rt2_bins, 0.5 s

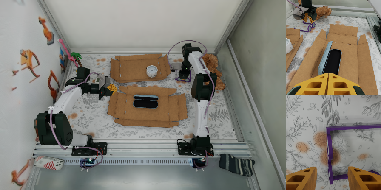R 490 -281 70, 8 0 -100, 98 -19 8, 36. L 276 149 213, 13 -94 -32, -99 -14 1, 0. Camera -179 -1 946, 50 0 -87, 0 -100 0

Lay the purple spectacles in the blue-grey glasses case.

0 128 130 109 127 137 130 181 128 128 128 128 128 128 255
